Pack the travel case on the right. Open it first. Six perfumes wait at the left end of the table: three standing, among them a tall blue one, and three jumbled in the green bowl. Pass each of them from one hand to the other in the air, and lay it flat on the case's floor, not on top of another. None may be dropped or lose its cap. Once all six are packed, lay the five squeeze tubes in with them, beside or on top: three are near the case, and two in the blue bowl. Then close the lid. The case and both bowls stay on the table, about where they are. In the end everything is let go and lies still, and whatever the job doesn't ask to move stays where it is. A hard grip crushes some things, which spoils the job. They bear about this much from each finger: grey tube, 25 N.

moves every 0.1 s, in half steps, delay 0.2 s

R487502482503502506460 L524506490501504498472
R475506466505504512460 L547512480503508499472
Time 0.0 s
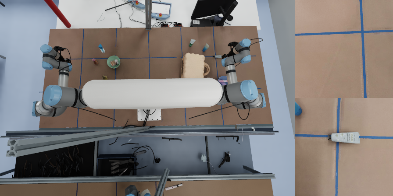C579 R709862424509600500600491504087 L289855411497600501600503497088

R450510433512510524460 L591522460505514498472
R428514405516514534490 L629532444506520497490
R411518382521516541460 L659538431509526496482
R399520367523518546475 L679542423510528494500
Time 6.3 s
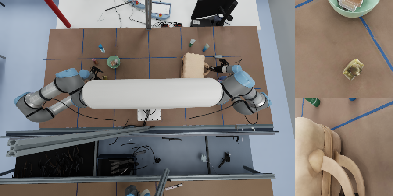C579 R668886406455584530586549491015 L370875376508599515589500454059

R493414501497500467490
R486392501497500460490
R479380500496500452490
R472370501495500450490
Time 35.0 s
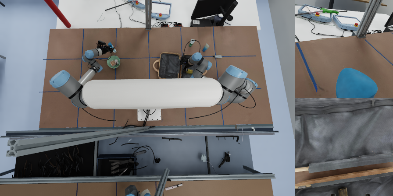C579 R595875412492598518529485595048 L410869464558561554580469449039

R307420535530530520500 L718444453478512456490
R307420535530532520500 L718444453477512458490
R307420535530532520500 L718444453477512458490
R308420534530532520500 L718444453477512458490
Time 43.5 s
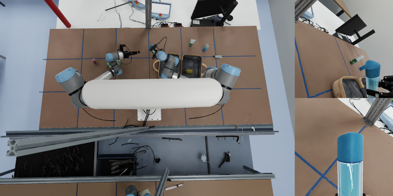C579 R528857440497585553581471551035 L470852440581543540556424467056

R690522449471546498490 L290570447495458552500
R690522449471546498490 L289570449495458552500
R690522449473546499490 L289570449495456552500
R691522448473546499490 L289568449495456552500
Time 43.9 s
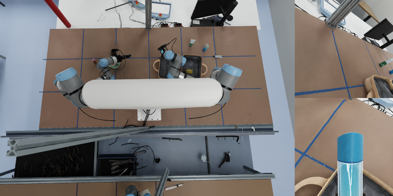C579 R551860435507591542589476538035 L445860434562559552576438480056

R691522448474546498490 L289568449495456552500
R689522447474546498490 L289568449496458550500
R689522447472548497490 L289568449496458550500
R688522448471548498490 L289568449496458550500
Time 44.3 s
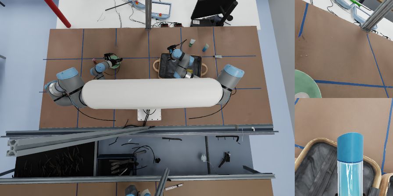C579 R574862429514594530595479523035 L419869429538571560589455497056

R688522448471548498490 L287566448495456552500
R688522448473546499490 L287566448495456552500
R681520449473544499490 L292564448496458550500
R674518450476544498490 L298562449496458550500
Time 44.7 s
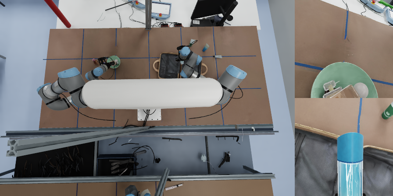C579 R596865423519597515598479507035 L394877423511577563596475514056

R647516458478536499490 L328552456498466542500
R623514466482530500490 L357544462497470535500
R583510476487522500490 L401530472498480524500
R553506485491514500490 L439518483499488515500
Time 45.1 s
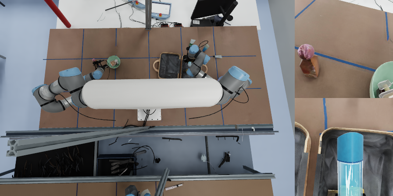C579 R616867417521598502598479493035 L371885418486578561595494530056

R530504491496508500490 L464510490500494509500
R516504495 L480506494
R509502496 L491504495
R505502498 L495502497
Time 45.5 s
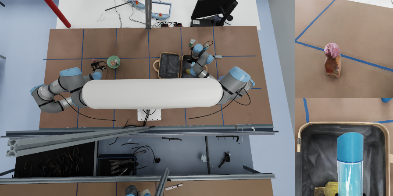C579 R622868416521598498597479488035 L364887416478577560594500535056

L497502496
hold
hold
hold
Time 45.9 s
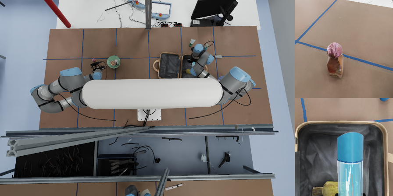C579 R623868415521598497597479487035 L364887415477577560594500535056

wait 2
R512518502 L496496507
R526536502 L489494512500502500500
R552570505 L478490520500506500500
R574598505 L467486528500508500500
R583618506500498500490 L456482536501510498500
R586626505 L448480543501512498500
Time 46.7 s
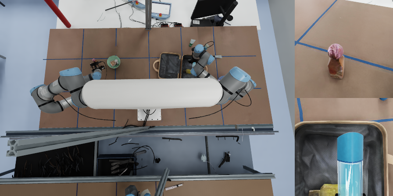C579 R627873416521598498597479487035 L362886417478577560594500534056

R566624503 L442482549501512498500
R547620500 L443486551500512500500
R528604499 L450496551500510500500
R514590499 L461506547500508500500
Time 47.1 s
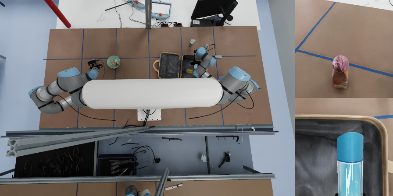C579 R636888417521598498597479488035 L356885421481577561596500529056

R507572499 L474514540
R503560499 L482518534
R500540500 L490514524
R498526499 L494508515
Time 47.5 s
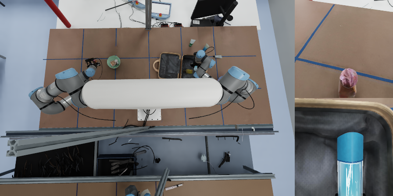C579 R638898417521598498597479488035 L351885427483577562596500527056

R498514499 L497504510
R498508499 L499502506
R498504499 L500500504
L500500504
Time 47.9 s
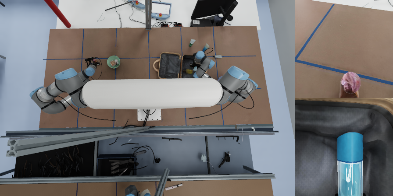C579 R638901417521598498597479488035 L351887428483577562596500526056

hold
hold
hold
hold
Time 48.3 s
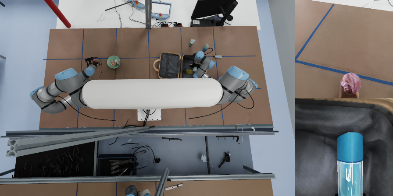C579 R638902417521598498597479488035 L350887429483577562597500526056

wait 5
L498514512
L494530524
L490544536
L489550542
L489550542
L491546538
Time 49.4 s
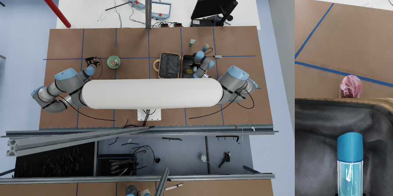C579 R638901417521598498597479488035 L350890432483577562597500526056

L494534528
L494522520
L496512512
L499506506
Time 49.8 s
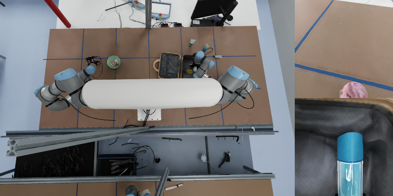C579 R638901417521598498597479488035 L349895435483577562597500526056

hold
hold
R500500500500500500514 L500500500500500500460
R500500500500500500508 L500500500500500500460
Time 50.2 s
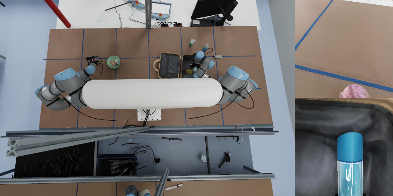C579 R638902417521598498597479488035 L349896436483577562597500526056

R500500500500500500508 L500500500500500500460
R500500500500500500508
R500500500500500500508 L500500500500500500460
L500500500500500500466
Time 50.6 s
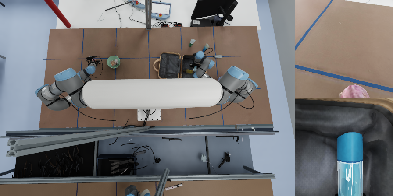C579 R638902417521598498597479488041 L349896436483577562597500526040

L500500500500500500466
L500500500500500500466
hold
hold
